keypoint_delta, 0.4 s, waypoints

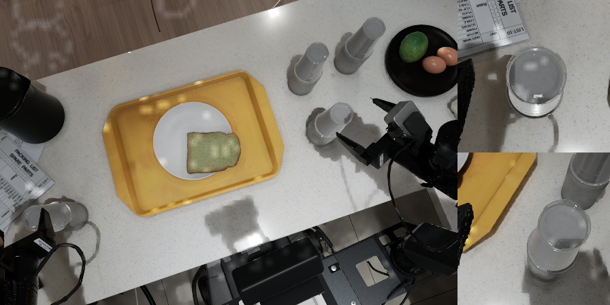R 246 614 165, -57 51 64, 74 -1 67, 91. L -376 632 -23, -38 62 69, 88 0 47, 80. Camera 865, 0 99 17, 100 0 0

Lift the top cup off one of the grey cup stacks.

R489501506503503495491503494 L491507511497506493505506496
